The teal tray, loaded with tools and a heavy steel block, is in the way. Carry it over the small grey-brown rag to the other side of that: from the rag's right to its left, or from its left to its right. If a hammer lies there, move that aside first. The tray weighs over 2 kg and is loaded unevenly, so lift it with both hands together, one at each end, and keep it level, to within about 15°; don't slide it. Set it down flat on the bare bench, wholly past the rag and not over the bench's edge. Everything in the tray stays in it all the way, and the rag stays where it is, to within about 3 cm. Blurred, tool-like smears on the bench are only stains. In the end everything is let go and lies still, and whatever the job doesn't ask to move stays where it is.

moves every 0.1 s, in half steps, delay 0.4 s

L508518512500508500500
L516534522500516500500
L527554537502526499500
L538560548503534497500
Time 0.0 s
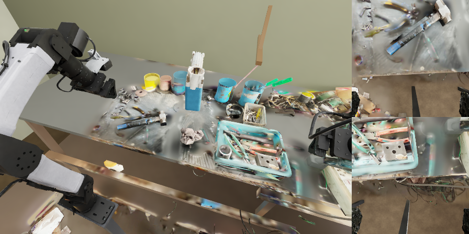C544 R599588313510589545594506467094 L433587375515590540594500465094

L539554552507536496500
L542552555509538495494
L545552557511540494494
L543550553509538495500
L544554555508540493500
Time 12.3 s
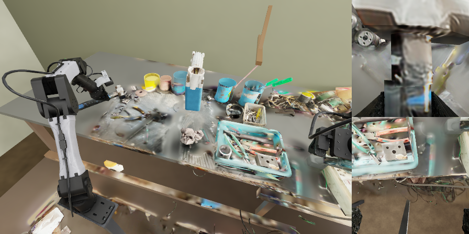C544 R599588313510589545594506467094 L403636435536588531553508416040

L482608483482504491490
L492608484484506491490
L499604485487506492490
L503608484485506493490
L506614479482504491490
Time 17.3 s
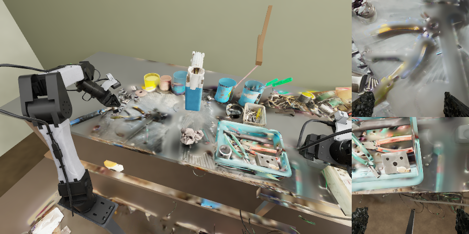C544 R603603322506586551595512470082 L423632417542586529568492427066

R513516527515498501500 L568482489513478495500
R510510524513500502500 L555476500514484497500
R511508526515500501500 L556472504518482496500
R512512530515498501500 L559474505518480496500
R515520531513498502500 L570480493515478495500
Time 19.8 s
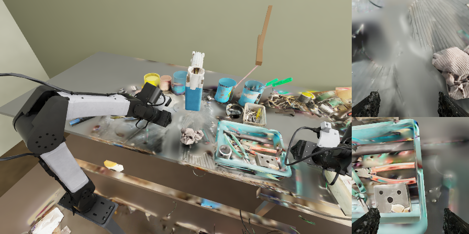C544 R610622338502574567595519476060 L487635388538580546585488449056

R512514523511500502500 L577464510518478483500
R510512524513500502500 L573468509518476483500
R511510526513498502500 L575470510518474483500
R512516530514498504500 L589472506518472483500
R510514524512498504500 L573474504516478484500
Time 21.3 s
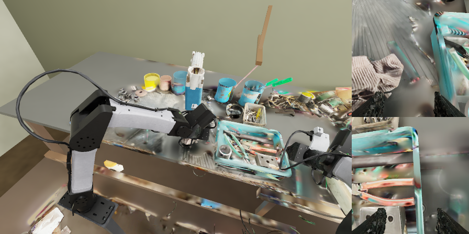C544 R614633346499566575595524480048 L528636373536573558592483465047

R505504509508500504500 L523492505509482495500
R505504509508500504500 L525492504509484495500
R505502509508500504500 L524494502509486495500
R504502507508498504500 L522496501509488495500
R504504507505498502500 L522494501509488495500
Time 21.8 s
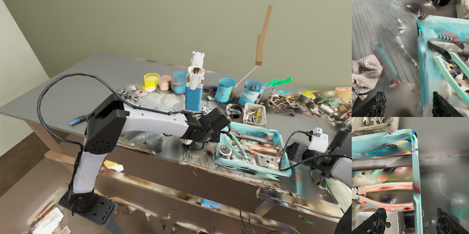C544 R615634348499565576595524480048 L536636370534572560593481470045

R504504507505500502500 L522494503511488496500
R504504507505500502500 L522492503511488496500
R504500507507500502500 L515494506509488497500
R502500506507500502500 L509494508509488497500
R502500506505500502500 L505494509509490497500
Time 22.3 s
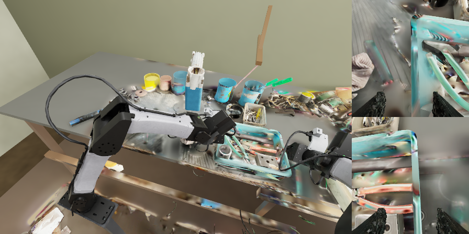C544 R616635348499564577595525481048 L540637369534571561594480472045

R501502504 L506492511509490497500
R501500504 L507494508509490497500
L507494508509490497500
L506494506508492497500
L504494505505494496500
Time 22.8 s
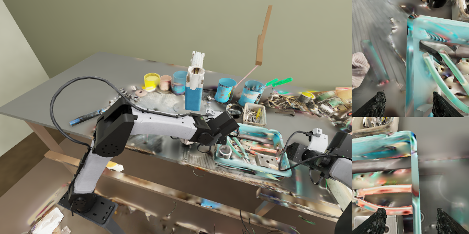C544 R616635349499563577595525481048 L541637368533571562594480473045

L504492505
L504494505
L505496502
L504498501
hold
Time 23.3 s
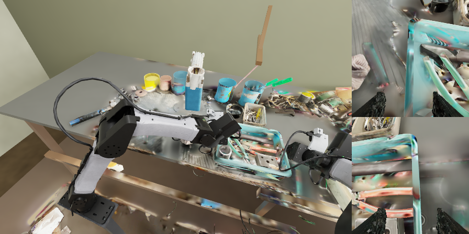C544 R616635349498562579595526481048 L542636369531569566595480476045

hold
R501516502500498500495 L507516502
R500530506500498500495 L510530505
R499546511500498500495 L513550508
R500550517 L512564511
R499546522 L513568513500502500494
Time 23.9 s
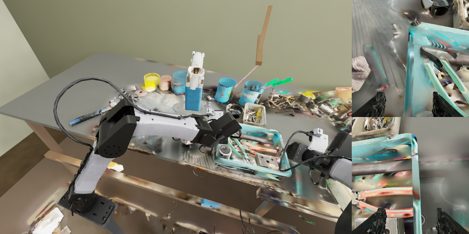C544 R616635349498562579595527481047 L542636369531568566595480477045

R498540526505498496500 L511570513500502500494
R500532523504498494500 L508564510
R498526526504496494500 L503562509
R495518523504496494500 L499550509
R496514520504498494500 L494542508
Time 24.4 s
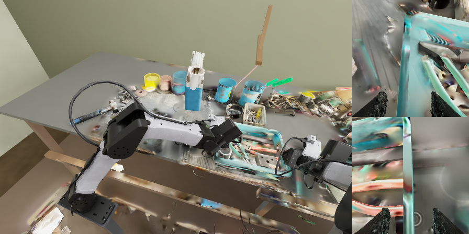C544 R616646350497564577594528480042 L546645370532567567595478477041

R495504516504498494500 L490532508
R494500513 L487528506498502507500
R491502510501498497460 L485528505497502510460
R490502508499498498460 L483528506497502510460
R493504504497500499481 L494524496495506504483
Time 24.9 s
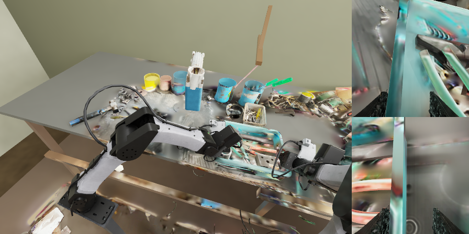C544 R617652352497563578594528481042 L549651371534566567594476477040

R502514499494508500491 L499524496493504498489
R502514499494508500490 L500524494493504498489
R502514499494506500490 L500524494493504498489
R503502503494506500490 L501512497493504498490
R504492505494506500490 L502502499493504498490
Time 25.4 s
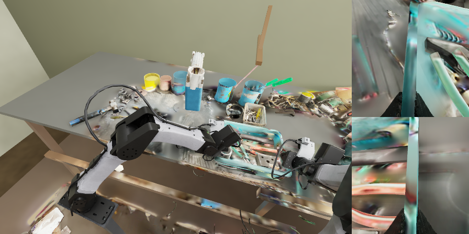C544 R616650353494560580595528487010 L547652373530566569595481477011

R506470513494506500490 L504480505493504498490
R508448518494508500490 L508458510493504498490
R508420516494508500490 L509430508493504498490
R508392516497506497490 L507402508494504496490
R504366507502506495490 L504376501497502492490
R503338501508504491490 L501352496502500489490
R503342508515502488490 L502358499505498484490
R506346523525500485490 L503362509510494480490
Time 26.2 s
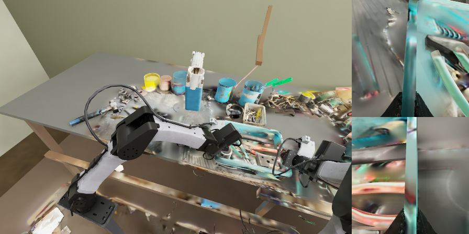C544 R616650353493564576594529484010 L547651373528569566596484476011

R509350539532496483490 L504364518515492476490
R510350543534496482490 L505364521517492475490
R511350545534496482490 L505364521517492475490
R511352545534496482490 L505364521517492475490
R513354544536496481490 L506368523519490475490
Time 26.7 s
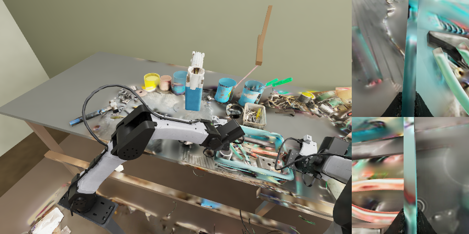C544 R615649348493573568592531476010 L546650370525576560596488474011

R516358547538496481490 L507372525518490473490
R514352542536496481490 L506366517519490475490
R510358530532496483490 L504368505515492476490
R509392520527498487490 L504400499508494480490
R507432514520500491490 L502438499503494484490
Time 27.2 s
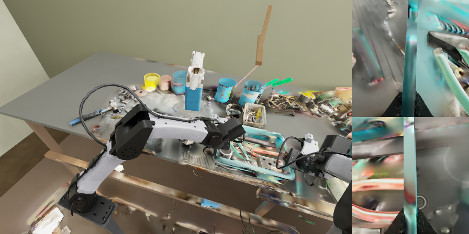C544 R614645347493574567592531476010 L546646370526576559596488474011

R509464514514500493490 L506468498497496486490
R509478514511500494490 L509484497495498487490
R511478513511500494490 L510484499497498486490
R513476514511500494490 L510482499497498486490
R512476515511500494490 L510484499497498486490
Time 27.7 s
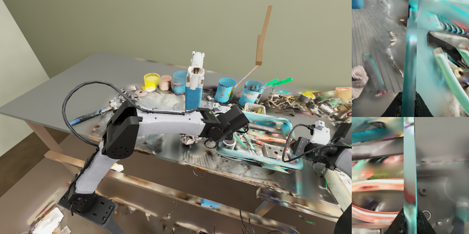C544 R614629350495567574594528481010 L545631371528569567596486474011

R510476516511500494490 L510484499497498486490
R494476521511500494490 L495484504497498486490
R479476524511500494490 L480484511497498486490
R454478533511502494490 L454486520498500488490
R436478537509506495490 L437488532498502488490
R443484530509508495490 L445492531499504490490
R443494524508512497490 L448498535499508492490
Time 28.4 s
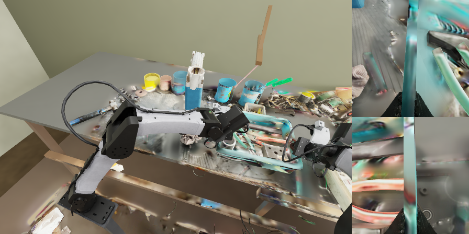C544 R613629350495567574594528481010 L544630370528570566596486475011

R444500521507512496490 L451508536497510491490
R438506521504514494490 L445514538497512491490
R459506516505512496490 L464510529497510492490
R458500519507512496490 L465504533499510492490
R455494522508512493490 L462504536502510489490
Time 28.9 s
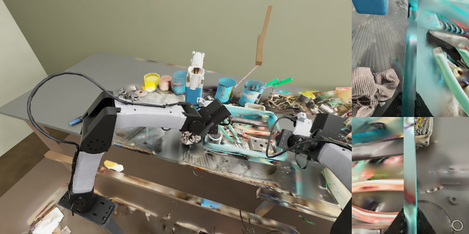C544 R599625357493565576595528485010 L530627375527569567596484478011

R441496525508514491490 L446506540501510489490
R458498519508512493490 L462504532501510491490
R458496521508514493490 L464502536503510490490
R458496525509512490490 L462506538502510489490
R442496528507514489490 L447510543502510489490
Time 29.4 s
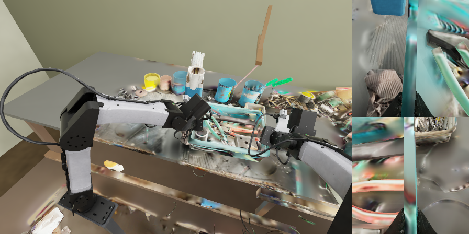C544 R586626361494566575595528483010 L516628380528571565596484477011

R460496526508512491490 L464504538502510489490
R460494531509512490490 L463502540504508488490
R458492538509512489490 L461504545504508488490
R444492547508512487490 L444504553504506488490
R461492545509510489490 L461500545506504487490
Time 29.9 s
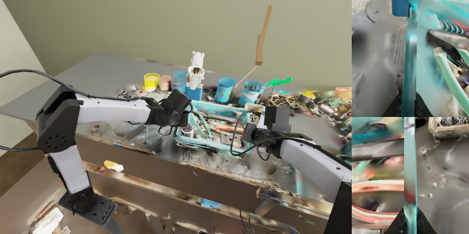C544 R571626364494567574594529481010 L502628384529572564596484475011

R457496547509510489490 L457502548507504489490
R454502543506512487490 L455508549507506489490
R441504550506514485490 L440512554505506490490
R457504542506514487490 L458510544505506490490
R459504540506514487490 L458508544507506489490
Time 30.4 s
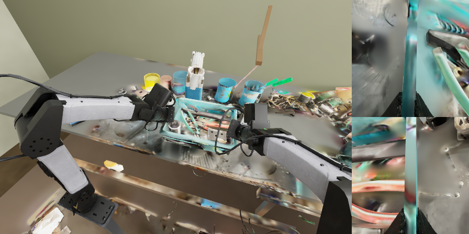C544 R559624367494566575594530481010 L490627389530572562595483474011

R454502539506514485490 L456508545507506489490
R440500546506514485490 L442508552506508487490
R456502538506514487490 L458506544507508489490
R457502536506516485490 L460504543507508489490
R455502535506516485490 L456508545507508489490
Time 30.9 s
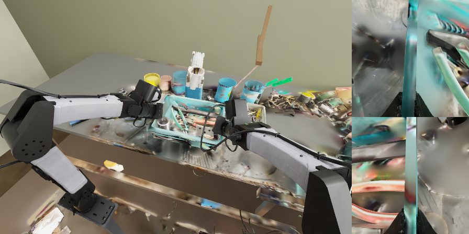C544 R546624372495565575594529481010 L478627394531572562595482473011

R438504540506516485490 L441510550506508487490
R454506533506516485490 L459508541507508489490
R453506531506516485490 L459508541507510489490
R451504529506518485490 L457508542506510487490
R436504535506518485490 L443508549506510487490
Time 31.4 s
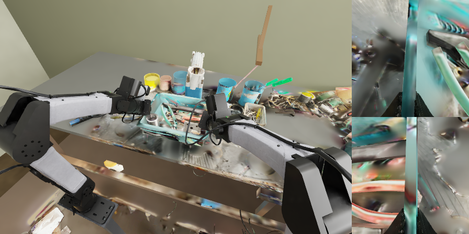C544 R533623377495566575594529481010 L465627400532572561594481473011

R455508528506518485490 L461508541507510489490
R456514526506520485490 L464514542505512490490
R455516524505520484490 L462518545504514488490
R450516526505522484490 L459520548504514488490
R444532528505522484490 L455532553505516490490
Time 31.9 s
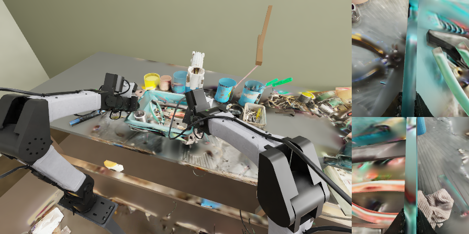C544 R518623383494565576594529482010 L450627405532572562595481474011

R446542527505524484490 L458544557505518490490
R469536519507524483490 L481538551504520488490
R475546515509524482490 L490546550506520487490
R481552513511524482490 L495554548508520487490
R487558517512524479490 L500564549511518483490
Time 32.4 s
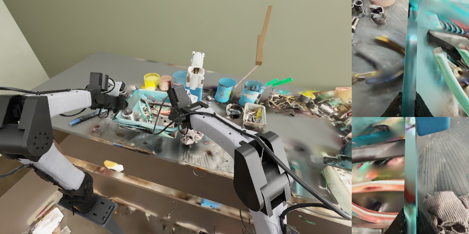C544 R505625388493566575594530482010 L436629409530572562595481476011

R491568516514522478490 L502572544511516483490
R499568511514520478490 L510572535512516485490
R508568506514520478490 L517572526511514483490
R513564502514518478490 L520566523511514483490
R515564499512518479490 L521564518509514484490
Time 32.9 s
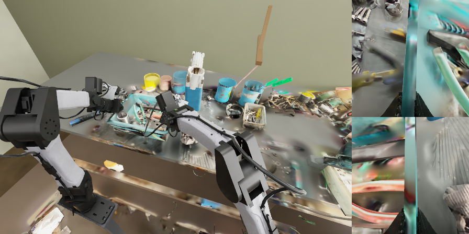C544 R496634391494568573593531479010 L428638413531574560595482474011

R514564497512518479490 L520564516507512485490
R514564497512516479490 L519562512508512487490
R513564495512516479490 L518562511508512487490
R513562494510516480490 L518562509506512487490
R513560494510516480490 L518560509506512487490
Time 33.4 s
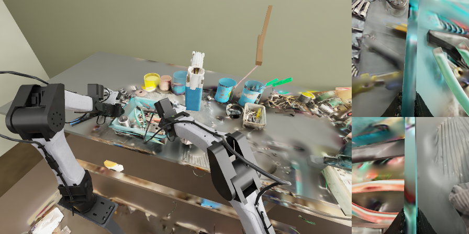C544 R495642392496567574593530478010 L427646415532573561594481473011

R513560494510516480490 L518558509506510487490
R514556493510516480490 L517556507506510487490
R513562494510516480490 L519562506506510485490
R514560491510514480534 L518560504504512486534
R513558489509514478534 L519560500502510487534
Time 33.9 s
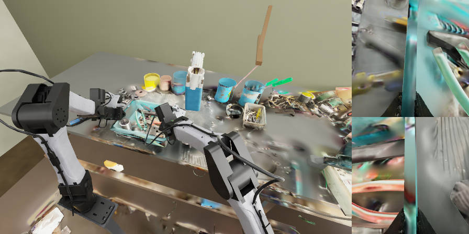C544 R495647393496567574593530478010 L427652416533572561594481472011

R516560484504512475524 L520570485494514487523
R528580471493510468500 L525604456474520492500
R526582470493508467500 L527624442464522493500
R526582470493508467500 L527630438460524495500
R526582470491506467500 L527630438462522494500
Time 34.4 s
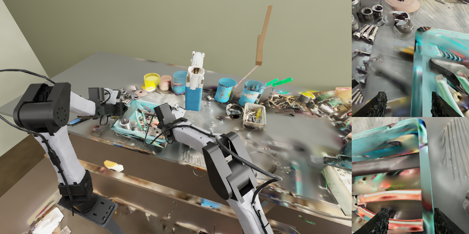C544 R494645395495561579590537477044 L426645423531560574595483473043

R526548464488504470500 L525586432465522495500
R523514456483502474500 L520532430468520494500
R522472440480502477500 L506462432479516494500
R520432421478502480500 L496404432488512496500
R517406401479502482516 L487384426494512496516
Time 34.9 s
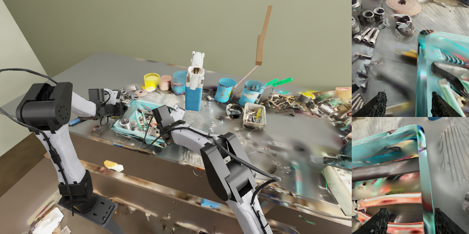C544 R494644395499557582590536476044 L426649423533561572594482472044

R524400392479504482516 L485396419490512495516
R556464417475510477508 L497450436485512493508
R581534445468516469500 L511492452482514491500
R591586464462520464500 L523518469482514491500
R591602469462520462500 L524518477485512493500
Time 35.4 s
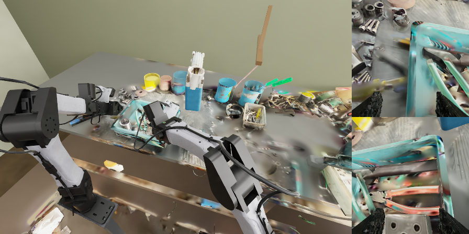C544 R486627387494552585591538483056 L422636413534564569594481471055

R588596472464518464500 L520512485489510493500
R586592475465518465500 L519508487492510494500
R580590475466516467500 L516504492496510495500
R567584473469512471500 L511502496497506497500
R547578471470506474500 L506502500
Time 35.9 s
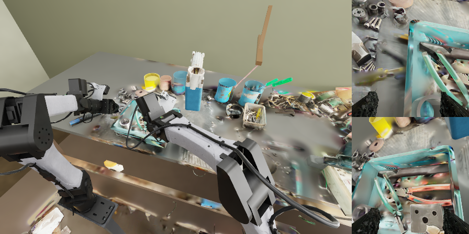C544 R483615382491550586590541485060 L420631407535567566593479471059

R526566470474500479500 L503504501
R516550473478498484500 L503506501
R511534477483498487500 L503508501
R509522482489498491500 L500506500
R504514488492498494500
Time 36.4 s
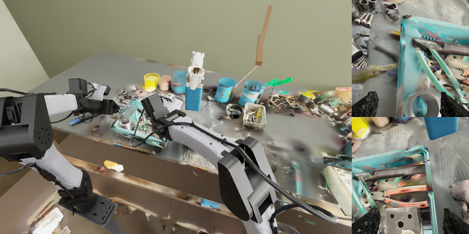C544 R492621382502556583592532476060 L422631406539567563592477468059

R501508491495498498500
R499504496
hold
R496498499
R496498499
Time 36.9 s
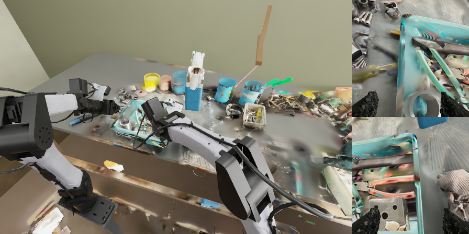C544 R493626379506562579593525474060 L422632406539568562592476468059

R496498499
R496498499
R496498499
hold
hold
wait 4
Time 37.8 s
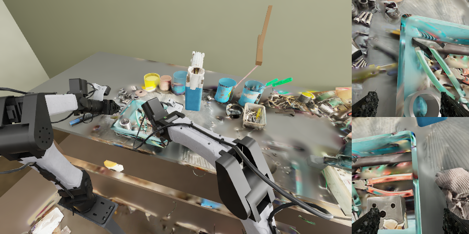C544 R494627379506562578593524474060 L422632406539568562592476468059

hold
hold
hold
hold
hold
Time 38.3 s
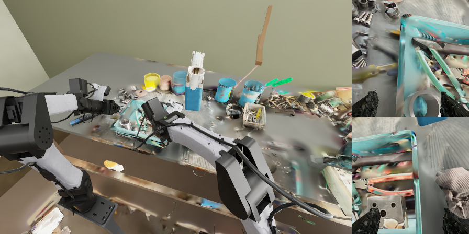C544 R493627379505563578593524474060 L422632406539568562592476468059

done
